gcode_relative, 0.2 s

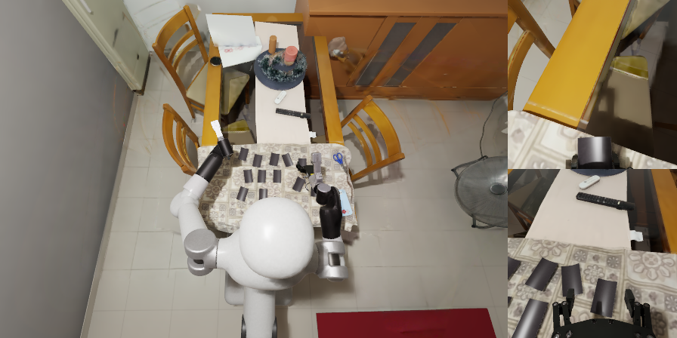R 462 -216 138, 79 15 -59, 18 -98 0, 69. L 566 249 22, 35 18 -92, 45 -89 0, 48. Camera 40 51 1278, 31 1 -95, 5 -100 1

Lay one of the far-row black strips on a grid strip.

T2 G91 G1 X-7.6 Y-7.3 Z16.6 A0.2 B0.1 C-1.0 S41.9
